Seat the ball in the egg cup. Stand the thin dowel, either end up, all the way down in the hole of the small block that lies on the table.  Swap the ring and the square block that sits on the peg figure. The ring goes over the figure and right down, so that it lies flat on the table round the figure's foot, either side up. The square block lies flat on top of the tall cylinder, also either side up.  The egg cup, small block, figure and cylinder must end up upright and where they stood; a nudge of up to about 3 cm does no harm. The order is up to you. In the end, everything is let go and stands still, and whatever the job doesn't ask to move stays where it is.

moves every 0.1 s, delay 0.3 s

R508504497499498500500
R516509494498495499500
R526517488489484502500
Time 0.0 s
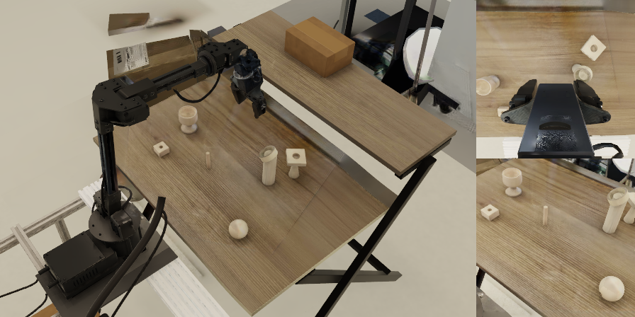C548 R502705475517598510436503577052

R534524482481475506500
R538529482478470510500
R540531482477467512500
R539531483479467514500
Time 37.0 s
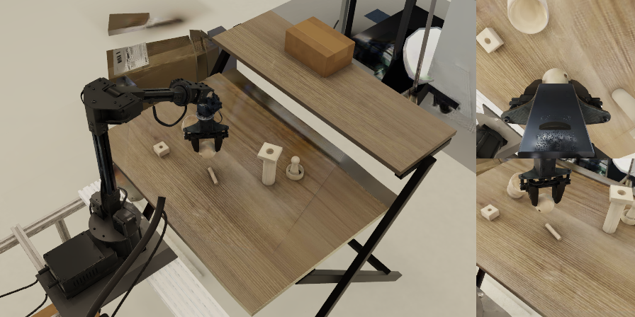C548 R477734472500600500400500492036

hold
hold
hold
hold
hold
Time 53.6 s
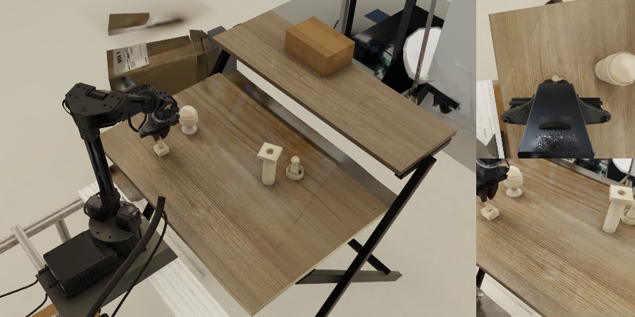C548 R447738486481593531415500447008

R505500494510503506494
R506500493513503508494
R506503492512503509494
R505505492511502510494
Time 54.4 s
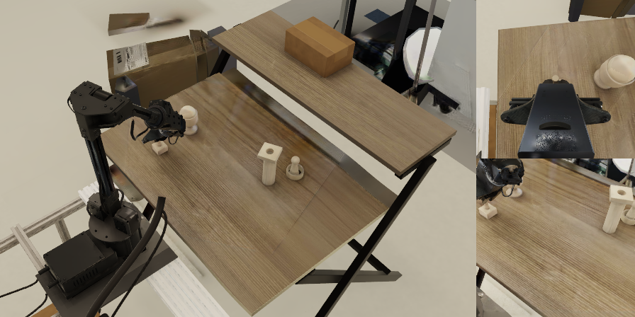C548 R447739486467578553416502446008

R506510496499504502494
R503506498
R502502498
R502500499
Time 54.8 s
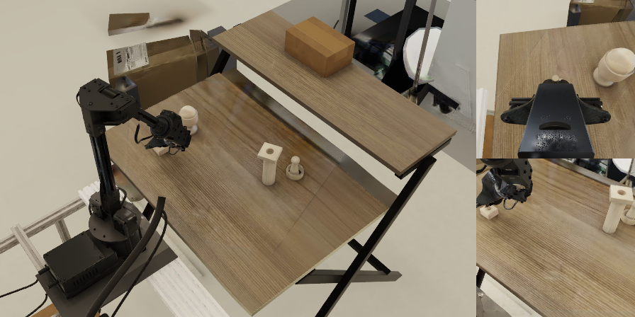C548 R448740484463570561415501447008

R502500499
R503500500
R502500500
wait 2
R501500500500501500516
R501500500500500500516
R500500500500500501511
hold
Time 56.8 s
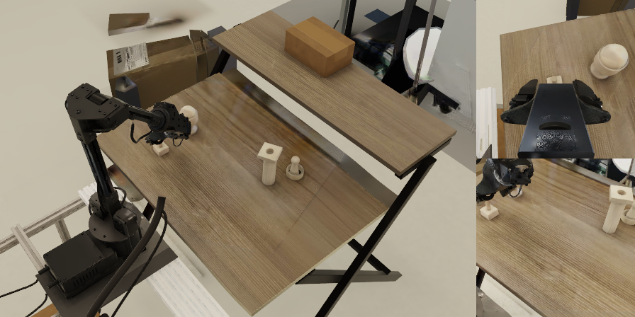C548 R450734482467580550413495451049

R498464505466496476500
R496474505480496485500
R495483505492496494500
R498491502497499498500
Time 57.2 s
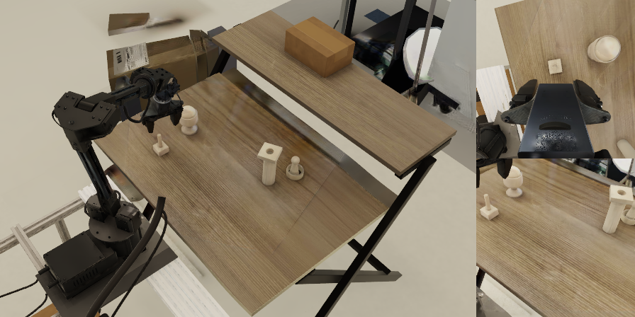C548 R451719481495600507413499451051

R500496502
hold
hold
hold
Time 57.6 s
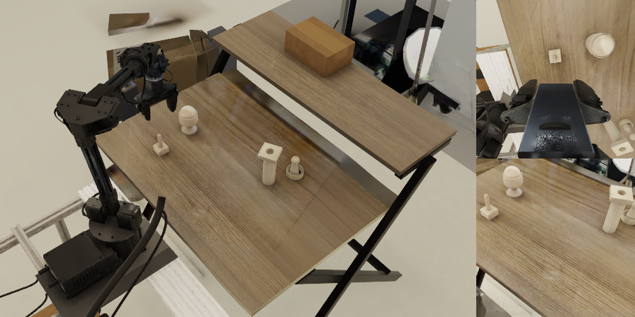C548 R450716482499600500415499448051

hold
hold
hold
hold
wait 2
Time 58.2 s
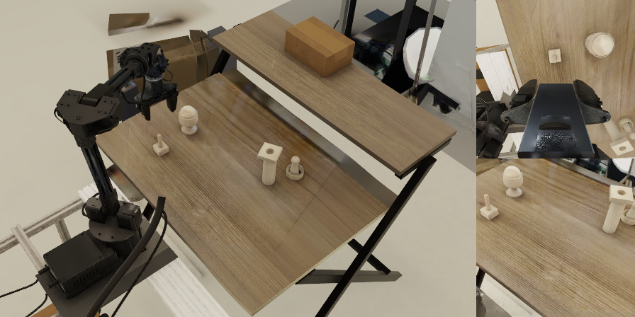C548 R450716482499600500414499448051

hold
hold
hold
hold
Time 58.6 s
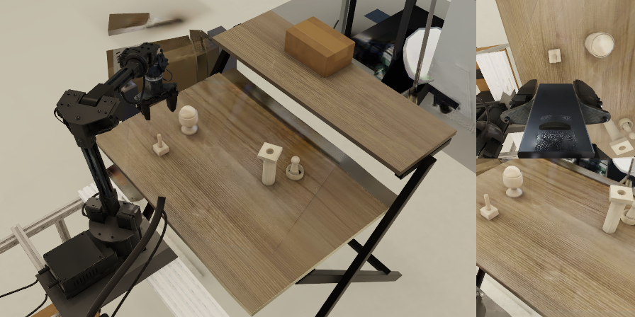C548 R450715482499600500414499448051

hold
hold
hold
hold
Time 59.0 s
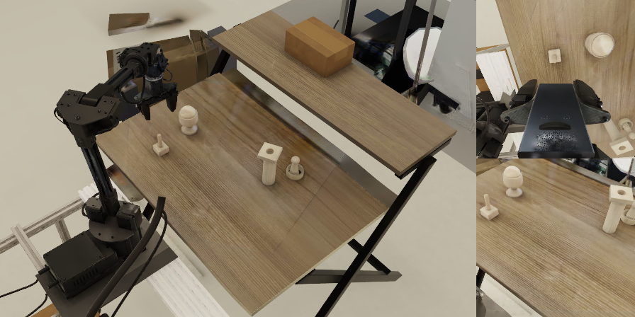C548 R450715482500600500414499448051

hold
hold
hold
hold
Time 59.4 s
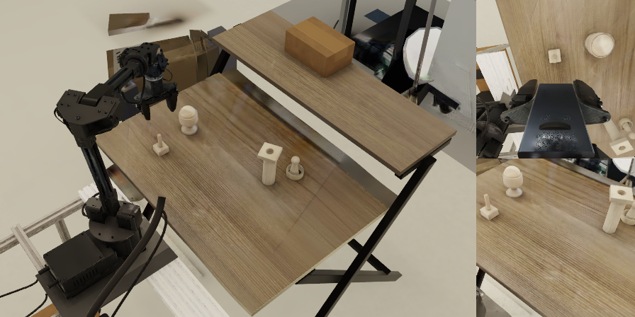C548 R450715482500600500414499448051

done
